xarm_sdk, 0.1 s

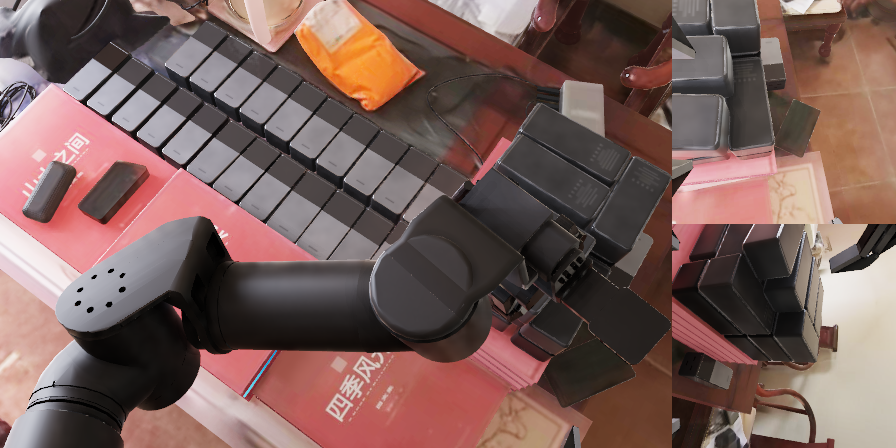R 355 -231 240, 95 12 -28, 12 -99 0, 107. L 473 -102 316, 20 -31 -93, -82 46 -34, 74. Camera 207 55 994, 37 10 -92, 25 -97 0
right.set_servo_cartesian([354.8, -230.8, 239.7, -179.2, -73.9, 6.3])
right.set_gripper_position(850)
left.set_servo_cartesian([473.0, -101.9, 315.8, -160.0, -9.5, -122.5])
left.set_gripper_position(587)

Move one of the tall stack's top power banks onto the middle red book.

left.set_servo_cartesian([473.4, -105.7, 297.9, -160.0, -9.5, -122.5])
left.set_gripper_position(586)
